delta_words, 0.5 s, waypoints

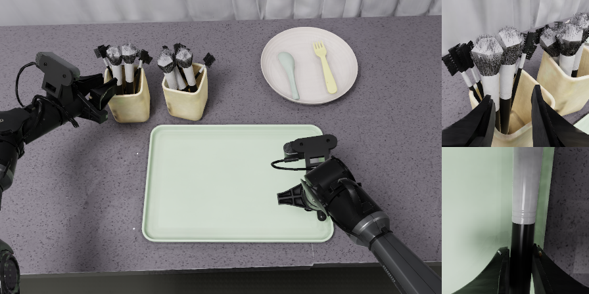R 176 806 325, 13 95 27, 99 -15 7, 17. L -235 715 522, 55 38 74, 81 -4 -58, 35. Camera 857, -1 88 47, 100 1 0

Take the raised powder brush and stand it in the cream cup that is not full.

R left 121 up 80 away 53 tipaway 32 ccw 17 tipleft 24 close 17 L right 105 up 62 near 78 tipnear 6 cw 3 tipright 5 open 11
